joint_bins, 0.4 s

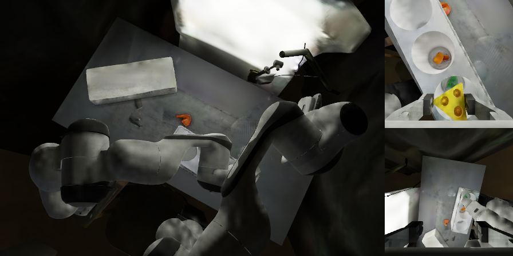R joints -24 -12 9 -112 10 96 109, 474 -341 478, -3 15 -99, -99 -15 1, 77. L joints -40 23 -21 -114 14 134 -84, 302 -273 184, 2 3 -100, 86 -51 0, 44. Camera 212 -154 1340, 16 9 -98, 48 -88 0

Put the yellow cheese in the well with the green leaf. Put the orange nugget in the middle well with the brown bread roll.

128 128 128 128 128 128 128 255 127 135 127 135 129 129 133 127
